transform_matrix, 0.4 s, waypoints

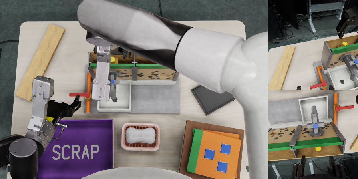R 469 55 229, 11 -1 -99, 13 99 1, 56. L 360 197 172, 72 -18 -66, -24 -97 0, 68. Camera 145 -1 1092, 25 0 -97, -1 -100 0
right matrix: -0.985 0.131 0.112 0.469 0.131 0.991 -0.006 0.055 -0.111 0.008 -0.994 0.229; gripper: 0.056
left matrix: 0.644 -0.244 0.725 0.360 -0.162 -0.970 -0.182 0.197 0.747 0.000 -0.664 0.172; gripper: 0.068

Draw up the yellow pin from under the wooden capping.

right matrix: -0.993 0.015 0.115 0.469 0.015 1.000 0.000 0.061 -0.115 0.002 -0.993 0.180
left matrix: 0.644 -0.244 0.725 0.360 -0.163 -0.970 -0.182 0.197 0.747 -0.001 -0.665 0.173; gripper: 0.069
